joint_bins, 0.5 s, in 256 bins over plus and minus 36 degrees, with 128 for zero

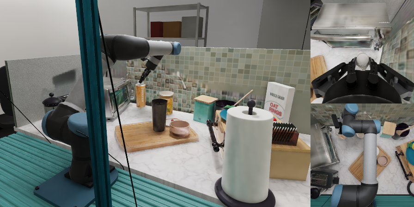R joints -182 -45 47 -81 -60 -113, 754 237 228, -17 51 -84, 95 31 0, 40. Camera -510 -578 527, 83 46 -30, 49 -87 0

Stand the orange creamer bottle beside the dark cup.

98 73 201 126 119 95 0
